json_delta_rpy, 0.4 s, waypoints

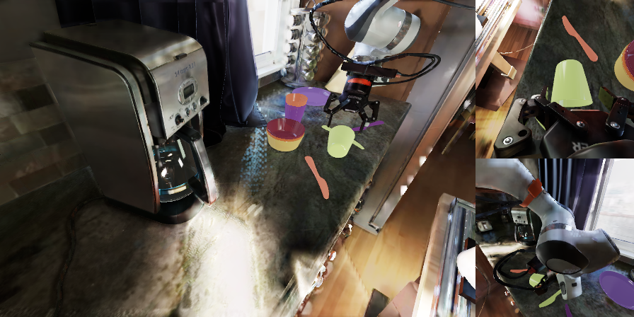R 421 -138 66, -15 58 -80, 97 26 0, 88. Camera 258 541 428, 52 -60 -61, -75 -67 1

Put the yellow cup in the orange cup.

{"arm": {"position": {"x": 2.0, "y": -5.5, "z": -34.8}, "rotation": {"roll": 0.4, "pitch": 0.3, "yaw": 0.1}}}
